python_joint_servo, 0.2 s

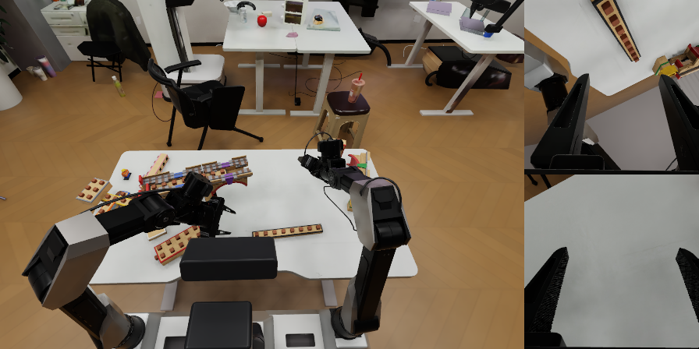R joints 7 113 -76 5 4 31, 487 -265 145, 76 14 -63, -19 -88 -43, 85. L joints -42 101 -74 27 -18 -116, 246 22 163, 21 -57 -80, 88 -25 41, 54. Camera -86 -54 804, 62 -4 -78, -4 -100 1
right.servo_j([0.122, 1.973, -1.334, 0.085, 0.062, 0.535])
right.gripper.move(0.085)
left.servo_j([-0.735, 1.771, -1.291, 0.466, -0.321, -2.024])
left.gripper.move(0.054)

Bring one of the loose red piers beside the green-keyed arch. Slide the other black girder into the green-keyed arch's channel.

right.servo_j([0.065, 2.039, -1.466, 0.202, 0.011, 0.420])
left.servo_j([-0.777, 1.883, -1.349, 0.467, -0.329, -2.181])
left.gripper.move(0.053)
